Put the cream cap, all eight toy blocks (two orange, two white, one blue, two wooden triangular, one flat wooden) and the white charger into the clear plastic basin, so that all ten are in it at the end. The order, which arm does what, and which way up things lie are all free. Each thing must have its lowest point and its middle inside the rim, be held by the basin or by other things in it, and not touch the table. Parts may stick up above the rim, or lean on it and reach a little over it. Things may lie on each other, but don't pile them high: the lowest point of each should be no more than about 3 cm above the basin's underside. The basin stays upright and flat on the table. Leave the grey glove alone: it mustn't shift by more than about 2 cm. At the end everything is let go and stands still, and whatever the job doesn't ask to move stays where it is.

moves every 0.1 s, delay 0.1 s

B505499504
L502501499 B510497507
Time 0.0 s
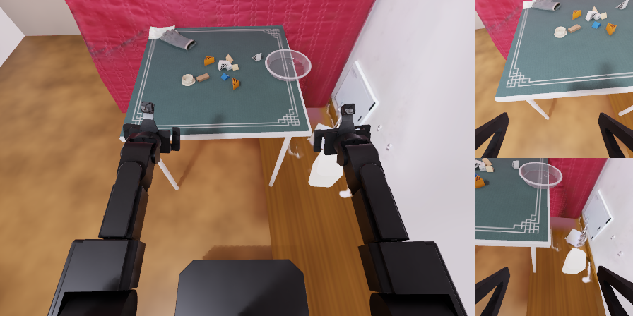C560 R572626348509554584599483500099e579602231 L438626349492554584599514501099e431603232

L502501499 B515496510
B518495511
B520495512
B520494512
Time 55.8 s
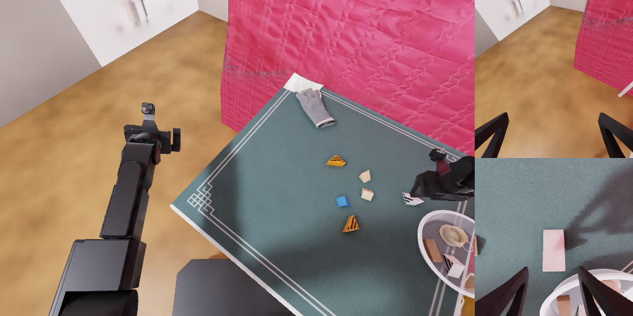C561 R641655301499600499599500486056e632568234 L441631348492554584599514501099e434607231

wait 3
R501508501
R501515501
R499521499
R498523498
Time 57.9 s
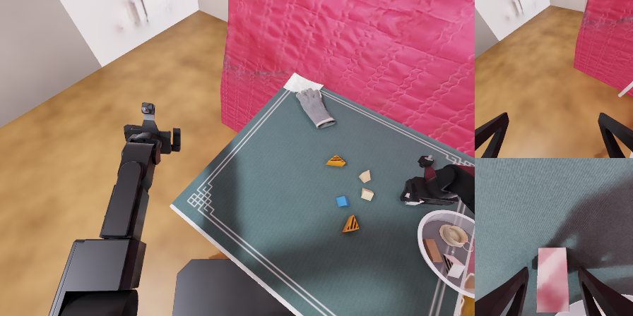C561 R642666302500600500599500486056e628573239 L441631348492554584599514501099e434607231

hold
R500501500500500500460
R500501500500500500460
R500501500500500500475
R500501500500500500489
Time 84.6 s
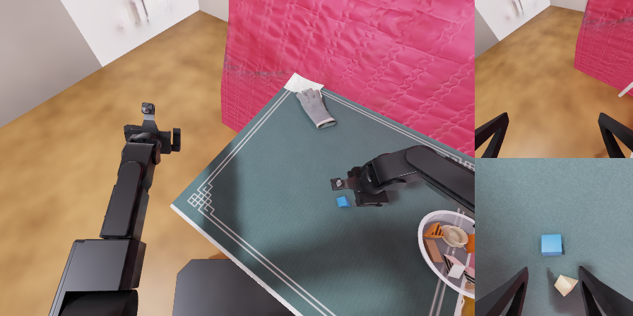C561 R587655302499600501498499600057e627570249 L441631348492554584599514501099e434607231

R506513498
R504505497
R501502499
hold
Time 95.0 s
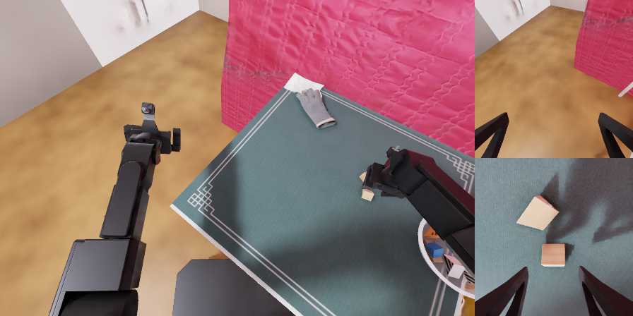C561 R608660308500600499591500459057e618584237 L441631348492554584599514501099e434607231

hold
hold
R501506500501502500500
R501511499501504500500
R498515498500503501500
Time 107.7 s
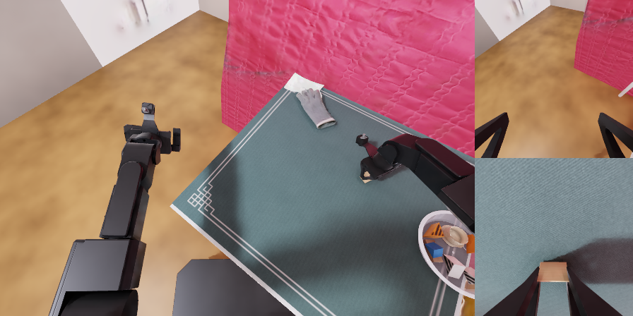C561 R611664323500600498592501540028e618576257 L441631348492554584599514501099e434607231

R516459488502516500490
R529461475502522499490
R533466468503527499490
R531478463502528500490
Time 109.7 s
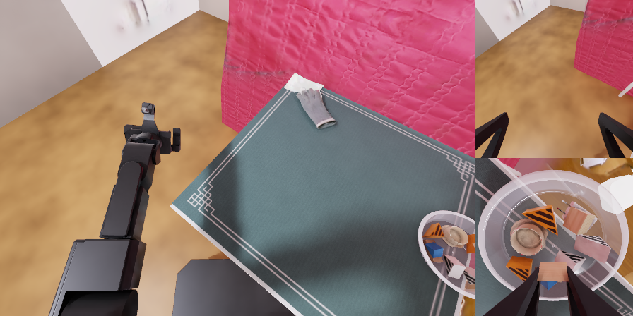C561 R661648263500600500510500400028e627574204 L441631348492554584599514501099e434607231

R504504493
R502502495
R501501496
R501501496
R501501496
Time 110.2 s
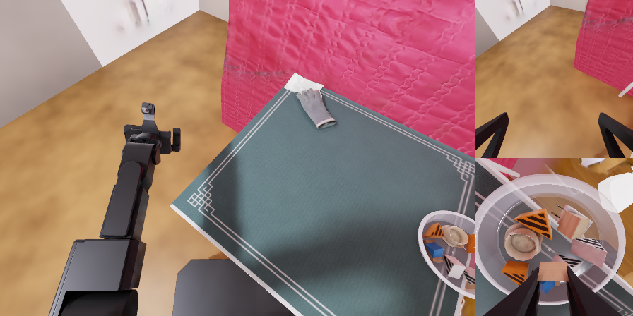C561 R662650262499600500508500400028e627575204 L441631348492554584599514501099e434607231

R501501497
R501501499
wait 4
R501506499
R501512498500501499490
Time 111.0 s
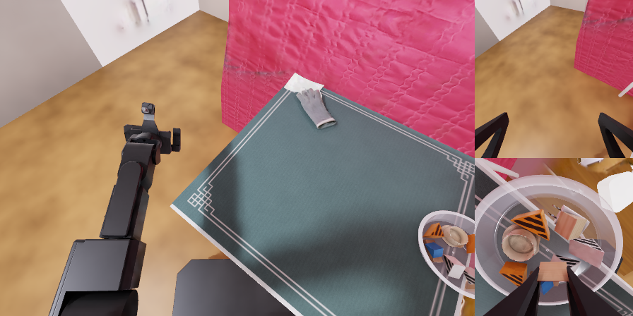C561 R663650261499600500507500400028e627575203 L441631348492554584599514501099e434607231

R499515499
R497514502
R500507505
R501502505
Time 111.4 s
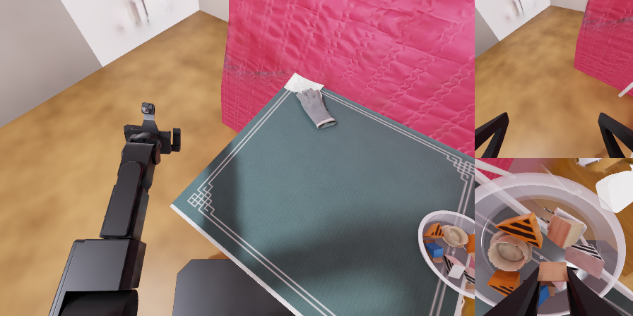C561 R663655259500600499506499400028e625577203 L441631348492554584599514501099e434607231

R500500505
R499500505
R500499506
R499500506
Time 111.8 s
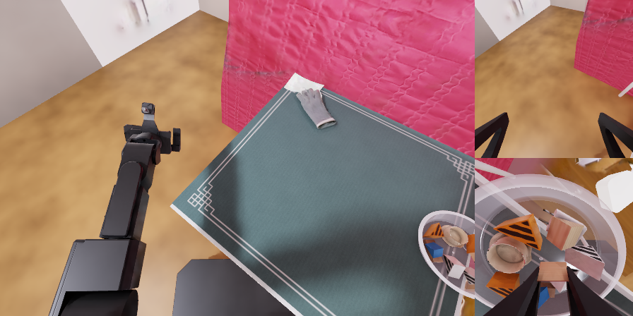C561 R663655259500600499505499400028e625577204 L441631348492554584599514501099e434607231

R500500505
R499501502
hold
hold
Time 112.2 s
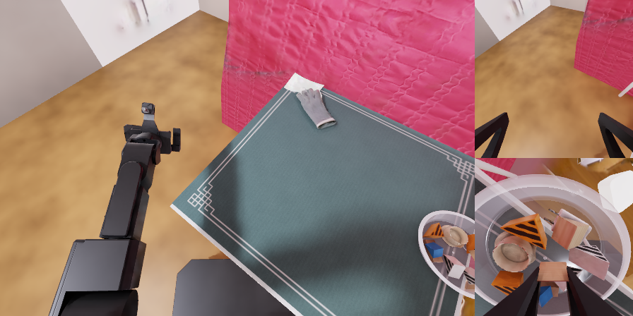C561 R663655260500600500506500400028e625577205 L441631348492554584599514501099e434607231

hold
R500509500
R499518500
R497524497
R496525495
R499518495
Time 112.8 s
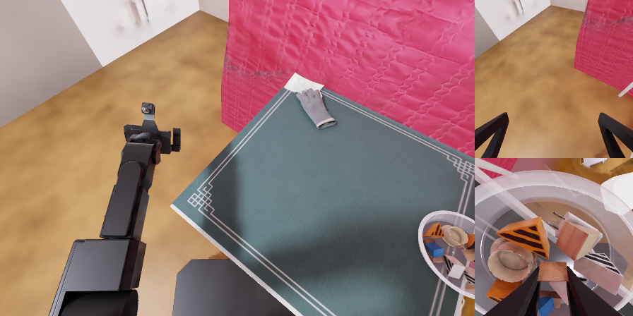C561 R663661261500600501507501400028e624579207 L441631348492554584599514501099e434607231

R500512497
R500507498500500501514
R499505498500500501514
R499503498499501500511
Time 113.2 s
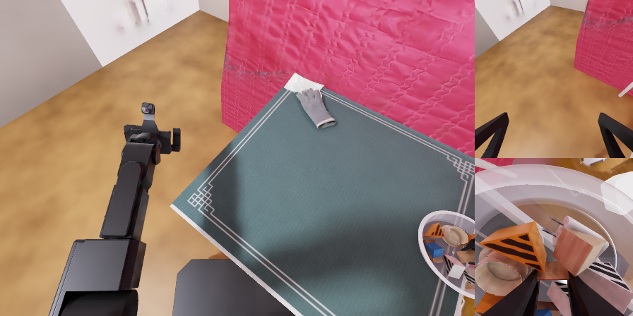C561 R663664260500600501507501400034e623580208 L441631348492554584599514501099e434607231

R499503499
R498503500
R499502499
R499502498
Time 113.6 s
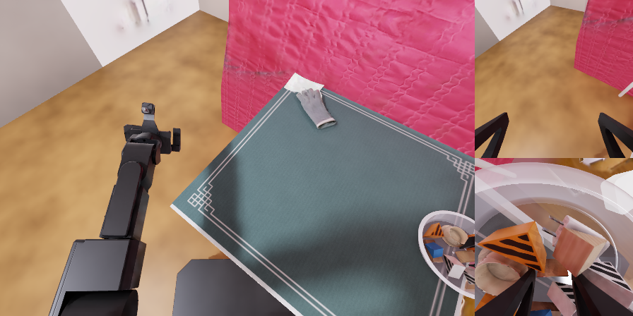C561 R663664260499600500506500400040e623581209 L441631348492554584599514501099e434607231

R500493498
R500484499
R501465502
R504452502
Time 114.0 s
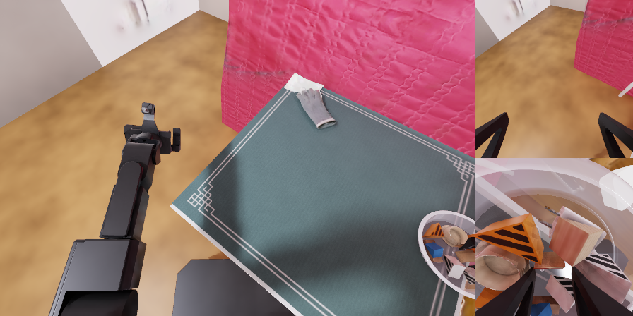C561 R660662259497600499504499400040e623580207 L441631348492554584599514501099e434607231

R508445508503497496500
R506447512503497496500
R499461512503497498500
R499471508502498498500
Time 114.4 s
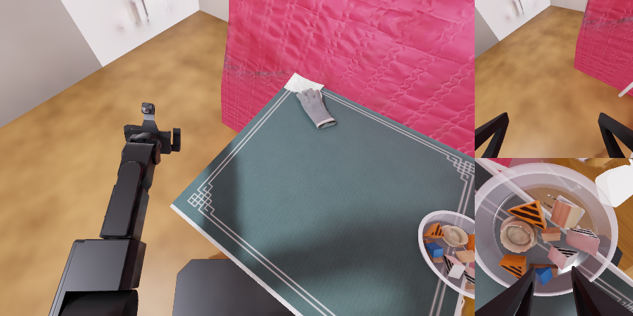C561 R660646260498600499505499400040e627574202 L441631348492554584599514501099e434607231

R502483504
R505489503
R506492501
R505493501
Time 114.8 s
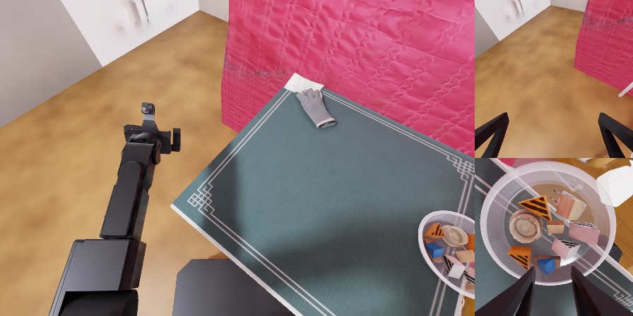C561 R658642261498600500506500400040e628572201 L441631348492554584599514501099e434607231

R505493501
R505493501
R505494501
R502497501
hold
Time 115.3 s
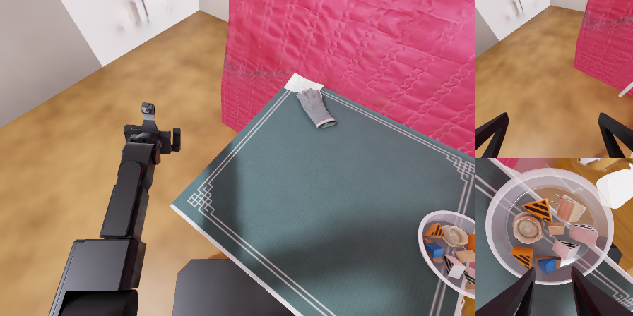C561 R660640262499600500506500400040e629571200 L441631348492554584599514501099e434607231

hold
hold
hold
hold
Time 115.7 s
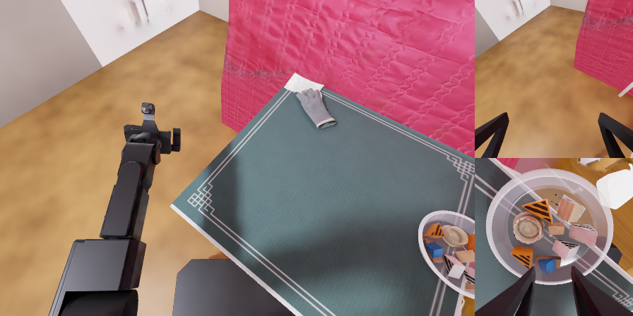C561 R660640262499600500506500400040e629571200 L441631348492554584599514501099e434607231

hold
hold
hold
hold
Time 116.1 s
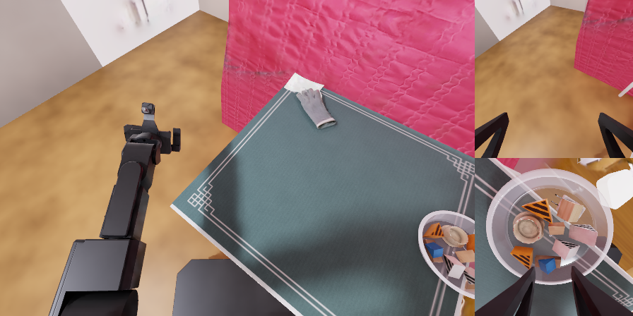C561 R660640262499600500506500400040e629571200 L441631348492554584599514501099e434607231

hold
hold
hold
hold
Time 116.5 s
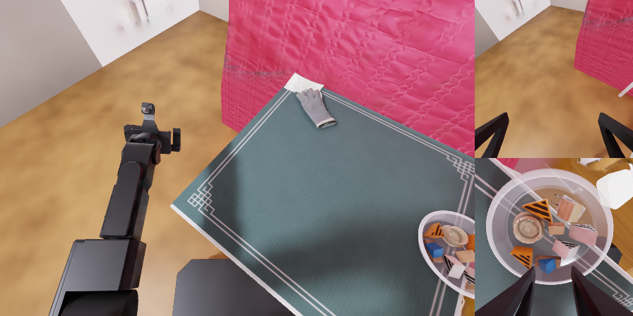C561 R660640262499600500506500400040e629571200 L441631348492554584599514501099e434607231

done
